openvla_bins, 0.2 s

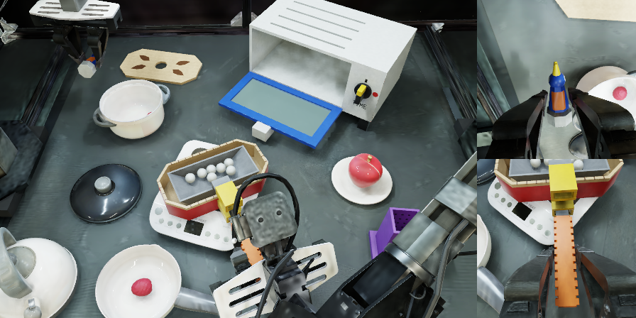R 15 124 550, -31 -22 93, 93 -30 23, 21. L -281 -185 761, 3 63 77, 99 8 -10, 21. Camera 559, -2 -63 -77

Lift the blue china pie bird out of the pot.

128 128 128 128 128 128 0 125 132 138 127 127 126 36
